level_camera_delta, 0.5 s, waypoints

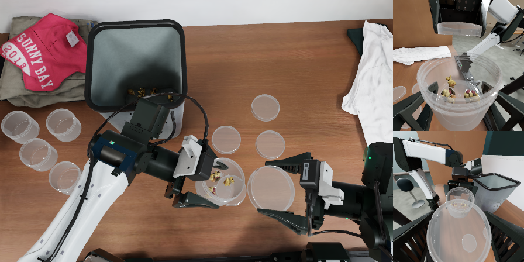R 125 574 116, -96 21 21, 21 2 98, 83. L 40 639 136, 91 31 -29, -26 -11 -96, 79. Camera 922, 0 93 36, 100 0 0

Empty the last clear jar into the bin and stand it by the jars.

R560613550491531500459 L414415607466435514459
